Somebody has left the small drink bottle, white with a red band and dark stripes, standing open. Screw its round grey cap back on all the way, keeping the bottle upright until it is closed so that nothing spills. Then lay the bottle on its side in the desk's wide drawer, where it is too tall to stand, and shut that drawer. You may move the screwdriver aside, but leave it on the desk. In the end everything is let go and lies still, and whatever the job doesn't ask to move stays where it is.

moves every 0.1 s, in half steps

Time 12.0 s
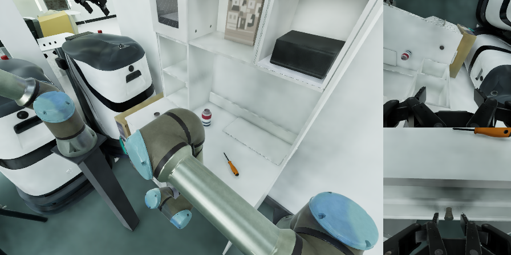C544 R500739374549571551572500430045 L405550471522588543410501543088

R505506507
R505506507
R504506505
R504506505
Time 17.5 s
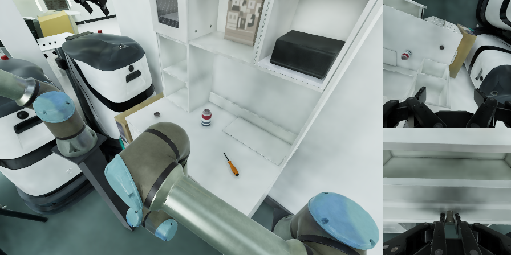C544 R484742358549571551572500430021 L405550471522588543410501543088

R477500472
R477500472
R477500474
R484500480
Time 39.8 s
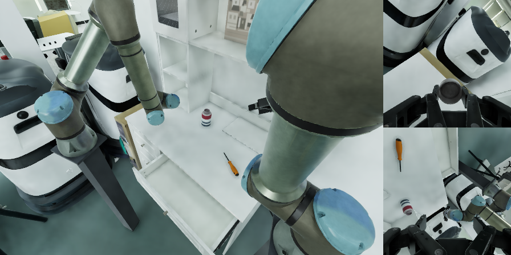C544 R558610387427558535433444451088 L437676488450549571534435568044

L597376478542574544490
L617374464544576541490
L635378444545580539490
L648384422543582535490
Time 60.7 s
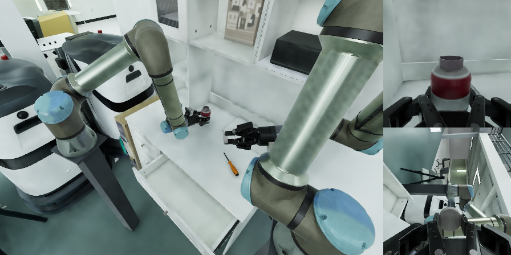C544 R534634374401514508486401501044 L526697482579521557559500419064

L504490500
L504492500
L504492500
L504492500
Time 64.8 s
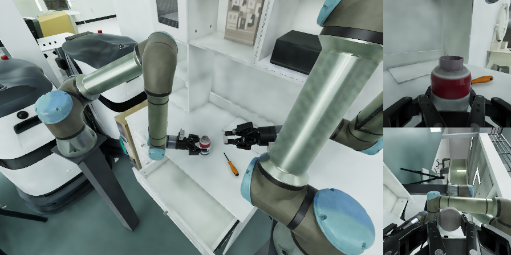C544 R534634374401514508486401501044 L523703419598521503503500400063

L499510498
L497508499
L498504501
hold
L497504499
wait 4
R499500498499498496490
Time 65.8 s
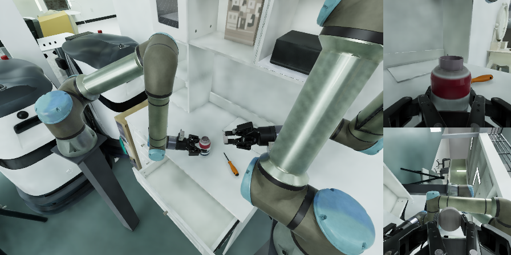C544 R534634374401514508486401501044 L523704419598521503503500400063

R495504493498496490490
R491508486498492479490
R487512483501490470490
R490514485502490461490
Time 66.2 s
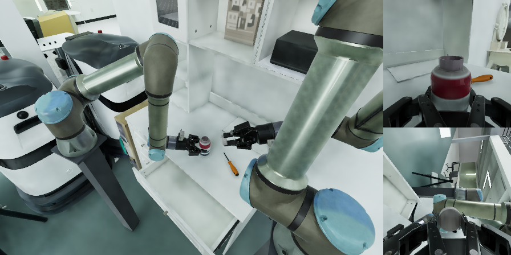C544 R532635372404528503472404500044 L522704419598521503503500400063

R493514488503492456490
R498510494503496452490
R503506501506502453490
R505500507509506456490
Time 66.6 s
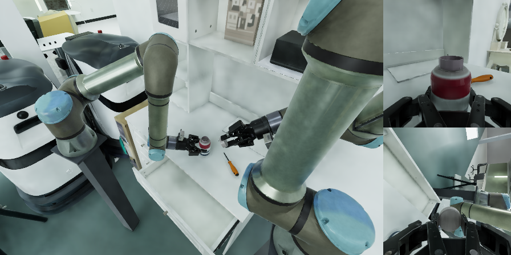C544 R532637371417555503445417497044 L522704419598521503503500400063

R505494509510508464490
R505490509509508473490
R505494507504506483490
R501498502502502493490
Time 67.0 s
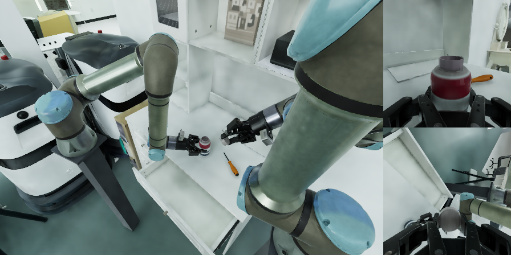C544 R533636372427567509432427496044 L522704419598521503503500400063

hold
hold
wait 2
R501504504499498498490
R505516513492494490490
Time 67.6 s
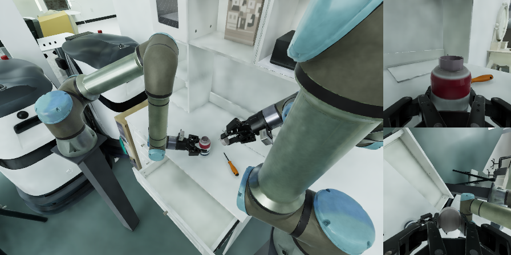C544 R533636372427568509432427495044 L522704419598521503503500400063

R513534529484490476490
R516554547478486464490
R514574572478486453490
R504592595479488446490
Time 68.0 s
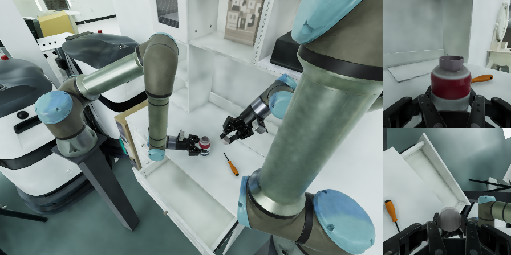C544 R536647383446584493416446497044 L522704419598521503503500400063

R488604616487492438490
R469610627495494438490
R448610629506498442490
R434606619512502448490
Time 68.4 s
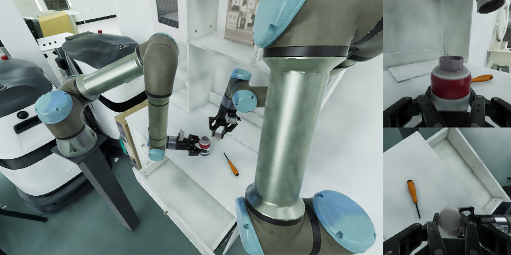C544 R530666406481598491402481496044 L522704419598521503503500400063

R427592601516504458490
R434572574516504468490
R455546545513502482490
R479522519505502492490
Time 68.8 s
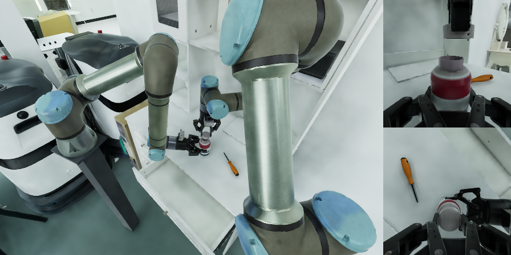C544 R519678419499600500400499497044 L522704419598521503503500400063

R495506504
hold
hold
hold
R501508502
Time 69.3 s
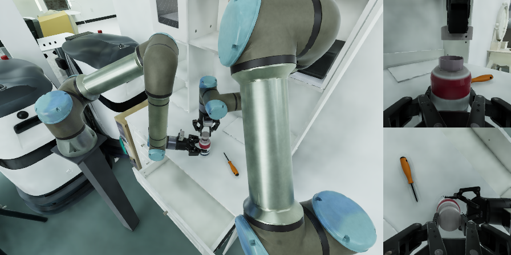C544 R519679419500600500400500497044 L522704419598521503503500400063

R500514506
R499516509
R499514509
R500514506
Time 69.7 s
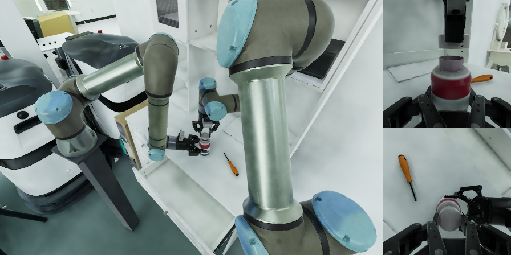C544 R519681420500600500400500497044 L522704419598521503503500400063

R500512506
R500512506
R501510504
R501510502
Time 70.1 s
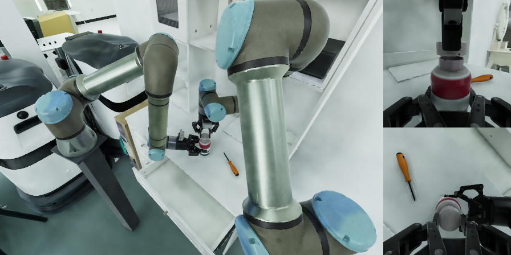C544 R518683421500600500400500497044 L522704419598521503503500400063

R503508501
R502508499
R503506501
R500506500
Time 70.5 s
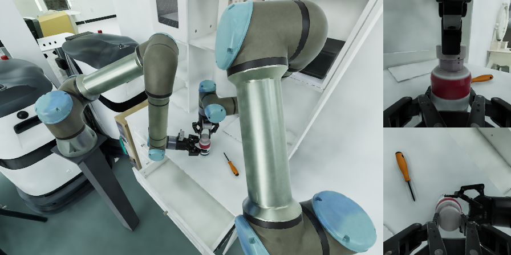C544 R518684421500600500400500497044 L522704419598521503503500400063

R500508500
R501506502
R501506502
R501504502
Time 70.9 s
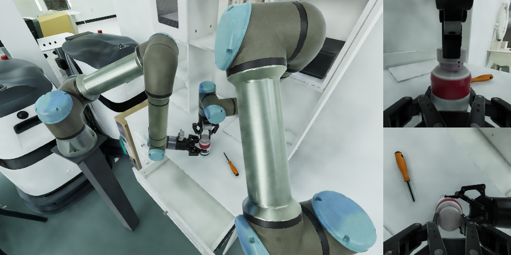C544 R519686421500600500400500497044 L522704419598521503503500400063

R501506502
R501506502
R501506502
R501504502
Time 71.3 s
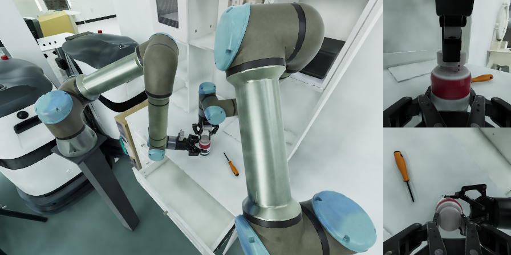C544 R519687421500600500400500497044 L522704419598521503503500400063

R501504502
R501504502
R501504502
R502504499
R502504499
R502504499
R502504499
R502504499
R502504499
R502504499
R502502499
R502502499
R504502499
R504502499
R504504499
R502500499
R502496499
R502496499500526500490
R502496499500550500490
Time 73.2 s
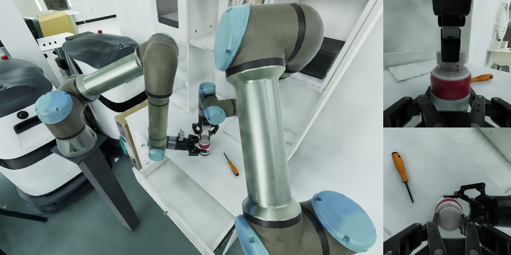C544 R518687421500600500400500506044 L522704419598521503503500400063

R501498502500568500490
R500498500500568500490
R501500502500542500490
R501502502500518500490
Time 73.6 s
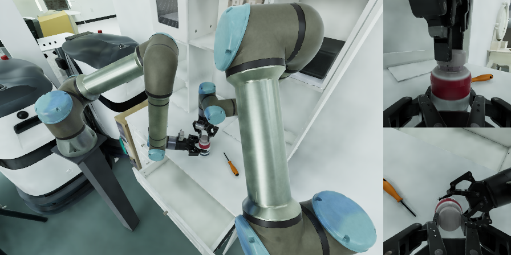C544 R518687421500600500408500540044 L522704419598521503503500400064

R501504502
R501504502
R501506502
R500506500
R500504500
R500504500
R500504500
R500504500
R502504499
R502504499
R502504499
R502504499
R502504499
R502504499
R502504499
R502504499
R502500499
R502494499
R502494499500524500490
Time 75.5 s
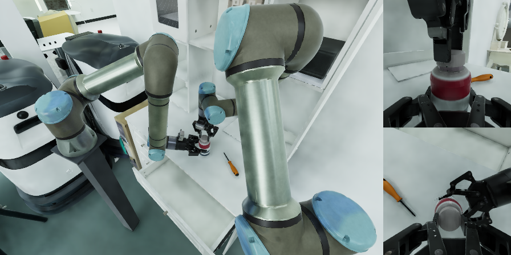C544 R518687421500600500409500541044 L522704419598521503503500400064

R500496500500550500490
R500498500500568500490
R501498502500568500490
R501500502500542500490
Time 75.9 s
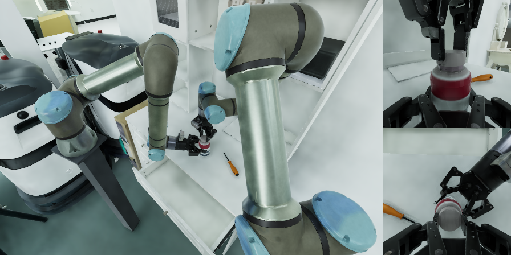C544 R518687421500600500428501569044 L522704419598521503503500400064

R501502502501518502490
R501504502
R499506503
R500506500
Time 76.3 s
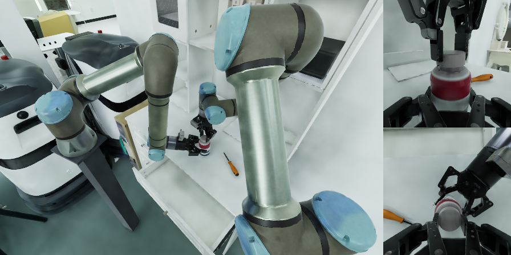C544 R518687421500600500433500575044 L522704419598521503503500400064

R500504500
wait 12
R500504500
R500504500
R500504500
R500504500
R500504500
R502504499
R502504499
R500504500
R500504500
R500504500
R502504499
R502504499
R502504499
R502504499
R502500499
R502498499
R502498499499526498490
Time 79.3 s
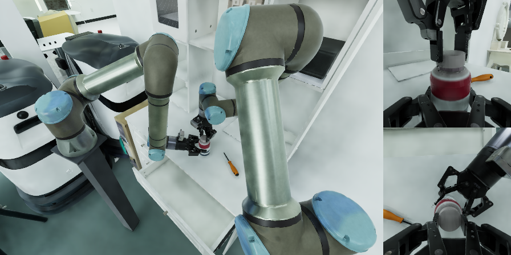C544 R518687421500600500435500576044 L522704419598521503503500400064

R500498500500550500490
R500498500500568500490
R500498500500568500490
R500500500500544500490
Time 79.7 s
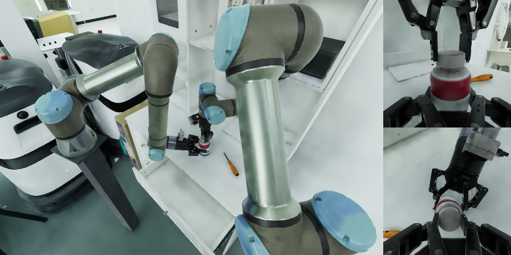C544 R518687421500600500464500593044 L522704419598521503503500400064

R500502500500518500490
R501504502
R501506502
R500506500
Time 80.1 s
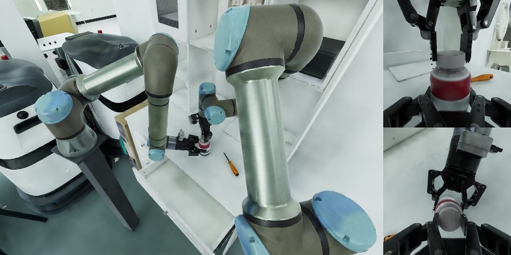C544 R518688421500600500471500596044 L522704419598521503503500400064

R500504500
R500504500
R500504500
R500504500
R500504500
R500504500
R500504500
R500504500
R500504500
R500504500
R500506500
R500500500
R500500500
R502492495
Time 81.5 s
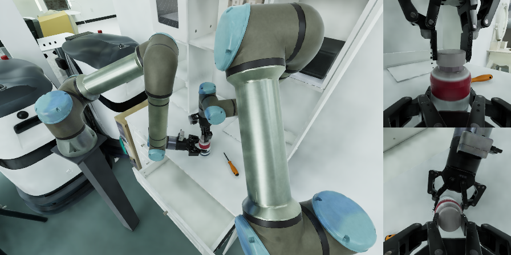C544 R518687420500600500471500596044 L522704419598521502503500400064

R499488498
R499488498
R499492498
hold
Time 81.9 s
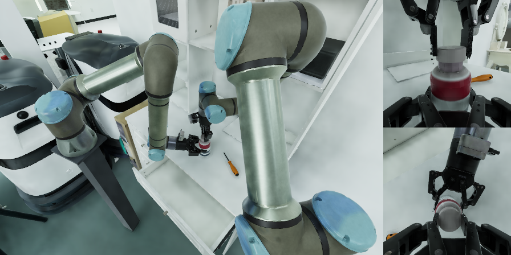C544 R518686420500600500471500596044 L522704419598521502503500400064

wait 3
R500500500
R503500501
R503502501500516500490
R501504502500528500490
R501504502500528500490
R501506502500526500490
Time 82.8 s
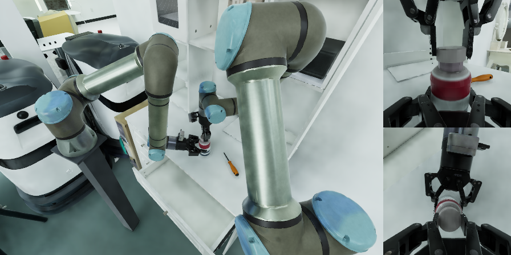C544 R518686420500600500484500599044 L522704419598521503503500400064

R501506502500530500490
R501508502500530500490
R501506502500530500490
R501506502500532500490
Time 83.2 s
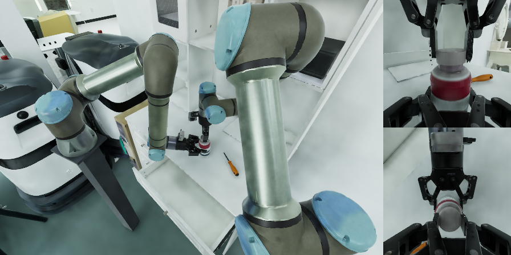C544 R518687420500600500504500600044 L522704419598521503503500400064

R501506502500530500490
R501506502500516500490
R501506502
R501508502
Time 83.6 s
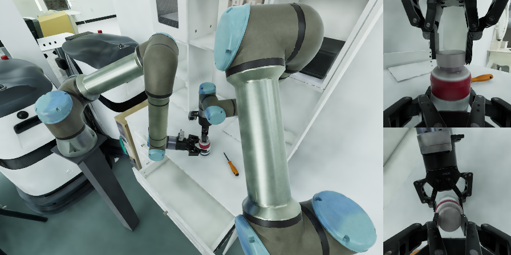C544 R518687420501600500514500599044 L522704419598521503503500400064

R501508502
R501506502
hold
hold
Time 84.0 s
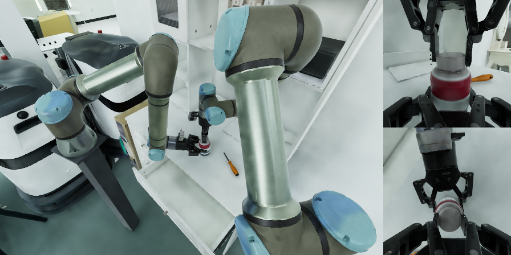C544 R518688420501600500514500599044 L522704419598521503503500400064

hold
hold
hold
R501502502
R500504500
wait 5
R500502500
R500504500
R500504500
hold
hold
hold
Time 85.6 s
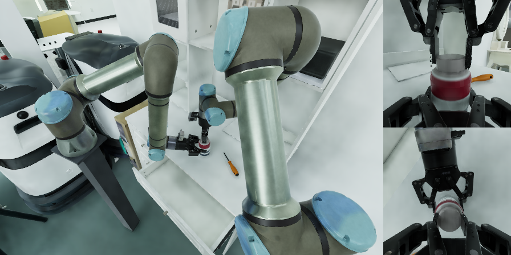C544 R519689420500600500514500599044 L522704419598521503503500400063

R500502500500514500490
R502502499500526500490
R502502499500536500490
R502502499500536500490
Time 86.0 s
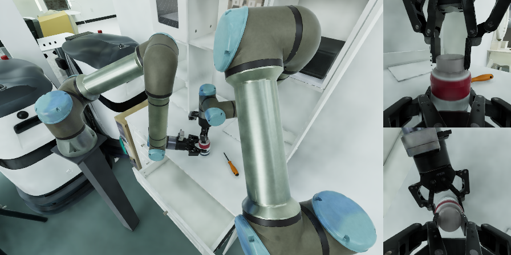C544 R518689420500600500527500596044 L522704419598521503503500400063

R502502499500538500490
R502502499500536500490
R502502499500536500490
R502502499500536500490
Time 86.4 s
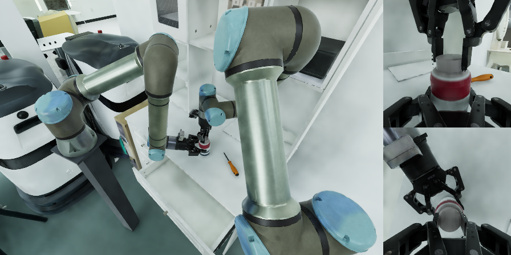C544 R518689420500600500551500586044 L522704419598521503503500400063

R502502499500538500490
R500500500500500500490
R500500500500500500490
R499498498500486500490
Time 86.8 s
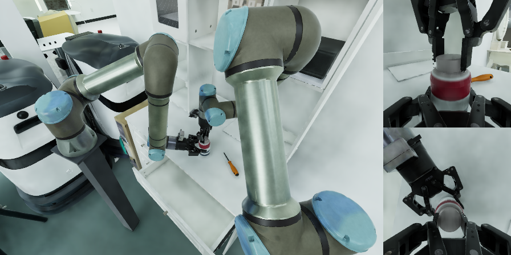C544 R518689420500600500554500584044 L522704419598521503503500400063

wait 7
R500500500
hold
R500500500500512500490
R500500500500526500490
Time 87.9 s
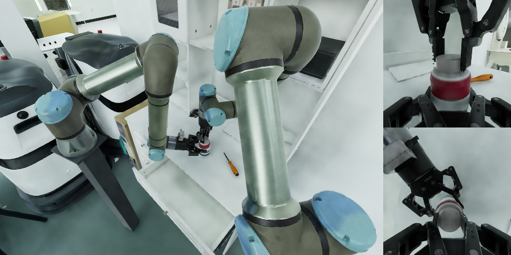C544 R518689420500600500559500581044 L522704419598521503503500400064

R500500500500536500490
R500500500500536500490
R500500500500536500490
R500500500500536500490
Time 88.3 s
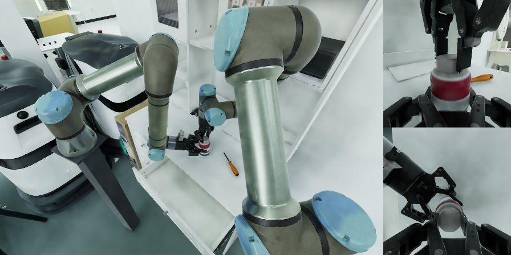C544 R518689420500600500574499568044 L522704419598521503503500400064

R500500500500538500490
R500500500500536500490
R500500500500536500490
R500500500501536502490
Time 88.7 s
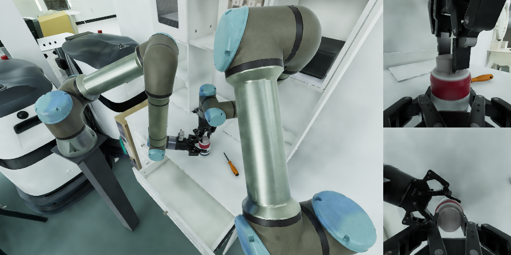C544 R518689420501600500589499546044 L522704419598521503503500400064

R500500500501538502490
R500500500501538502490
R500500500500536500490
R500500500500536500490
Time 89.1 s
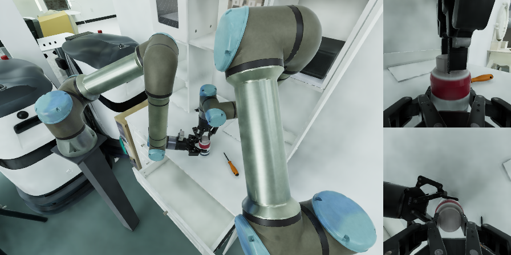C544 R518689420500600501597500524044 L522704419598521503503500400064

R500500500500536500490
R500500500500536500490
R500500500500536500490
R500500500500536500490
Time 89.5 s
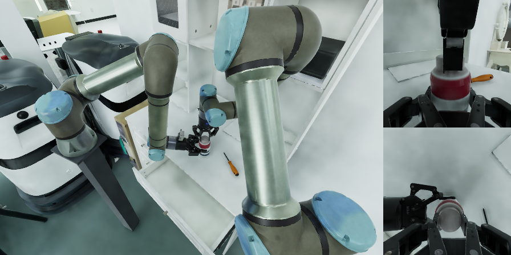C544 R518689420500600500600500501044 L522704419598521503503500400064

R498500501500536500490
R498500501500536500490
R500500500500538500490
R500500500500538500490
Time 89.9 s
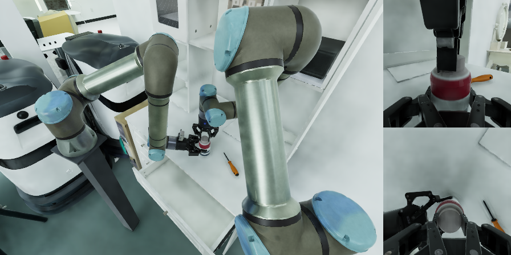C544 R518689420500600501597500477044 L522704419598521503503500400064

R500500500500524500490
R499500498500508500490
hold
hold
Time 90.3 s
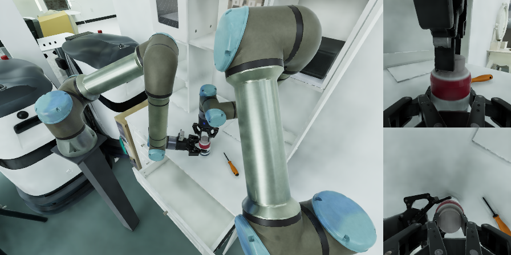C544 R518689420500600501596500471044 L522704419598521503503500400064

hold
hold
R499500498500500500522
R499500498500500500522
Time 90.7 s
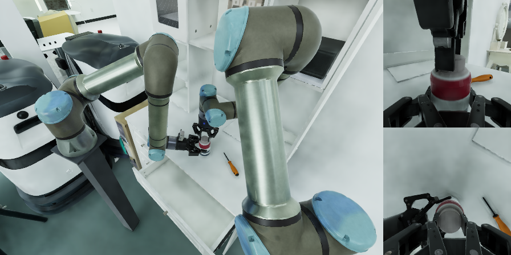C544 R518689420500600501596500471047 L522704419598521503503500400064

R500500500500500500522
R501500502500500500515
hold
hold
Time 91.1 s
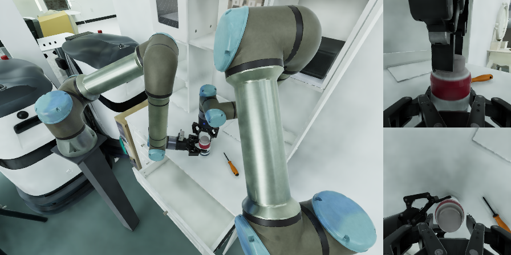C544 R518689420500600501596500471066 L522704419598521503503500400064

hold
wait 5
R500488500500500500510
R500476500500500500510
R500464500500500500509
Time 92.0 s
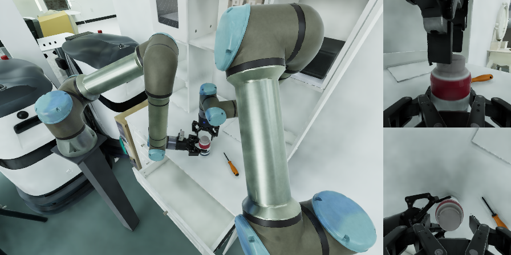C544 R518687420500600501596500471076 L522704419598521503503500400064

R499464498
R499466498
R499466498
R499466498
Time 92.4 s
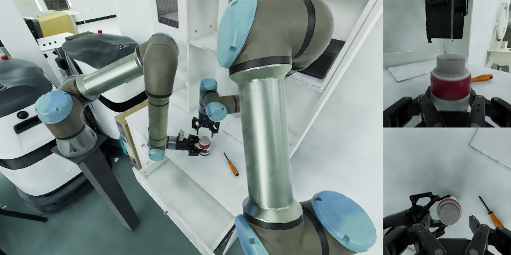C544 R518681420500600501596500471076 L522704419598521503503500400064

R499466498
R499478498
R499490498
hold
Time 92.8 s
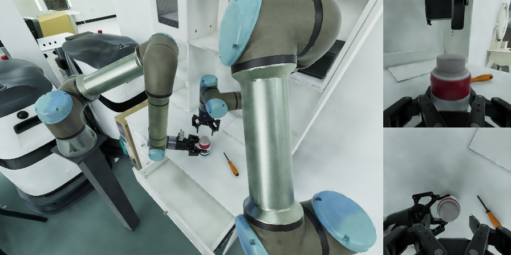C544 R518678420500600501596500471076 L522704419598521503503500400064

hold
R500506500500500500483
R500516500500500500483
R500522500500500500484
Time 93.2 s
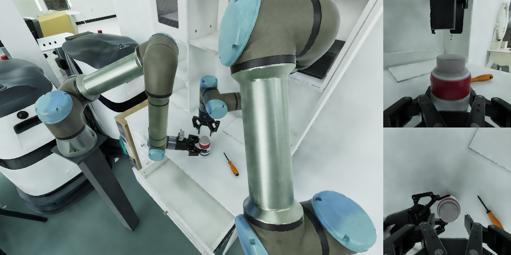C544 R518679420500600501596500471059 L522704419598521503503500400064

R500524500
R499520498
R499520498
R500516500
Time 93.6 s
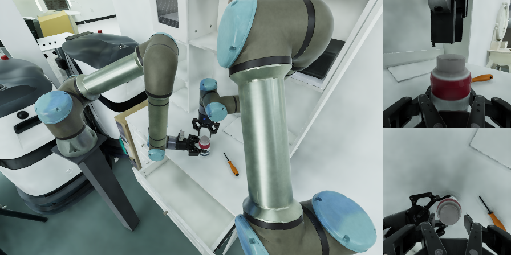C544 R518682420500600501596500471059 L522704419598521503503500400064

R500516500
R500514500
R500514500
R500512500
